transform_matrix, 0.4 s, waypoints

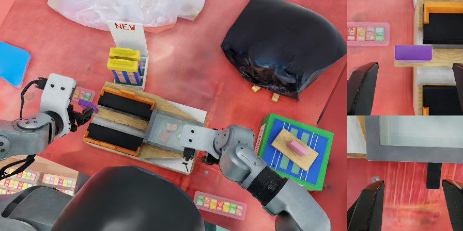R 232 -32 82, -10 22 -97, 98 20 -5, 41. L 173 269 168, 56 9 -82, 18 -98 1, 54. Camera 115 -1 788, 22 11 -97, 46 -89 0
right matrix: -0.186 0.978 -0.096 0.232 0.955 0.203 0.216 -0.032 0.231 -0.051 -0.972 0.082; gripper: 0.041
left matrix: 0.809 0.178 0.560 0.173 0.154 -0.984 0.091 0.269 0.567 0.013 -0.823 0.168; gripper: 0.054

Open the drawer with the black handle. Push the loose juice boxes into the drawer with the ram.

right matrix: -0.181 0.982 -0.056 0.245 0.957 0.189 0.221 -0.031 0.227 -0.014 -0.974 0.091
left matrix: 0.811 0.174 0.559 0.172 0.150 -0.985 0.090 0.268 0.566 0.011 -0.824 0.168
